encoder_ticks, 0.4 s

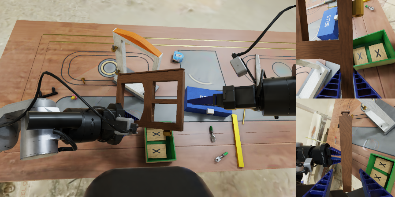R joints -14 -94 -22 -111 -143 72 -70, 326 -183 314, 26 81 -53, 26 -58 -77, 51. L joints -59 70 -36 -138 86 50 111, 302 -23 191, 18 -79 -58, -93 6 -37, 22. Camera 141 -7 723, 43 -10 -90, -5 -99 9
1884,984,1797,789,416,2863,1253,51,1375,2845,1643,477,3024,2617,3309,22

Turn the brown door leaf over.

1850,969,1873,769,406,2810,1232,50,1375,2845,1643,477,3024,2617,3309,0
